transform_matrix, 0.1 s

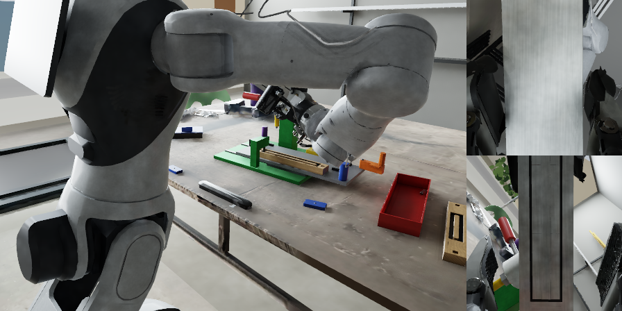R 345 -113 284, 16 93 34, 38 -38 85, 80. L 346 -19 323, -16 -92 -35, 38 -39 84, 60. Camera -370 -711 445, 64 68 -36, 73 -68 0
right matrix: -0.914 0.375 0.157 0.345 0.004 -0.378 0.926 -0.113 0.407 0.846 0.344 0.284; gripper: 0.080
left matrix: 0.911 0.378 -0.163 0.346 -0.004 -0.388 -0.921 -0.019 -0.411 0.840 -0.353 0.323; gripper: 0.060

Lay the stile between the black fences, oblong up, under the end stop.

right matrix: -0.914 0.376 0.152 0.348 -0.002 -0.379 0.925 -0.088 0.406 0.845 0.347 0.291
left matrix: 0.912 0.376 -0.163 0.347 -0.006 -0.386 -0.923 -0.020 -0.410 0.843 -0.350 0.325; gripper: 0.019
